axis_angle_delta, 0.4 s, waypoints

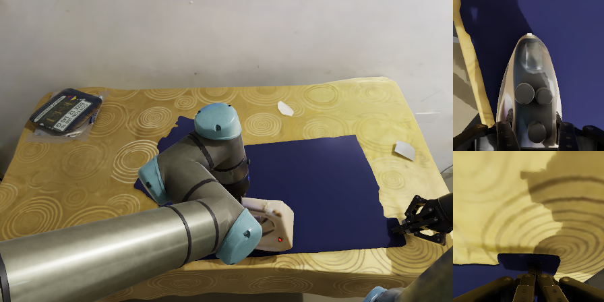R 370 -355 18, -6 71 -71, -100 -8 1, 2. L 384 41 96, 0 -9 -100, 99 -15 1, 44. Camera 15 10 775, 63 8 -77, 4 -100 -7

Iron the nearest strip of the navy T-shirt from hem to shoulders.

right position: 0.0 -0.1 0.0; rotation: -0.35 -0.77 0.54 0.3; gripper: 0.1
left position: -0.6 3.0 -0.5; rotation: 0.89 0.46 0.03 0.7; gripper: 0.4
